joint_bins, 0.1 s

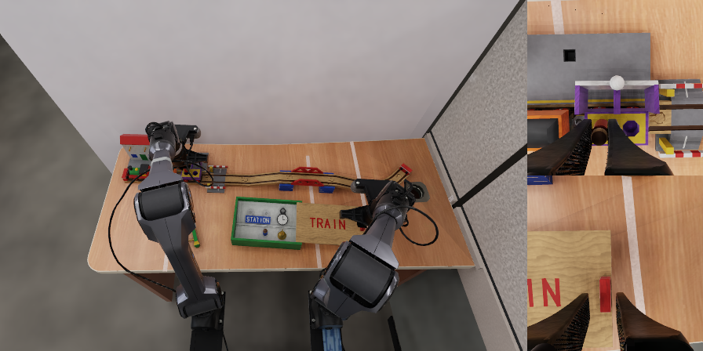R joints -36 78 -43 7 52 -35, 203 -276 89, 17 -1 -99, -8 -100 -1, 21. L joints 16 110 -80 -3 55 20, 401 246 77, 20 -1 -98, -6 -100 0, 13. Camera -130 13 921, 50 -1 -86, -2 -100 0

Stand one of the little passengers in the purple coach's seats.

128 128 128 128 128 128 55 128 128 128 128 128 128 25
